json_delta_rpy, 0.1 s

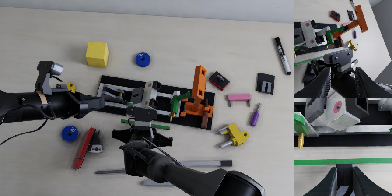R 294 24 50, 57 -1 -82, -6 -100 -2, 19. L 275 134 279, 37 -76 -54, -34 -65 68, 31. Camera -1 -14 951, 40 4 -91, 10 -99 0

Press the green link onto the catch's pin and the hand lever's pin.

{"right": {"position": {"x": 1.4, "y": -0.1, "z": 0.4}, "grip": 0.00}, "left": {"grip": 0.32}}
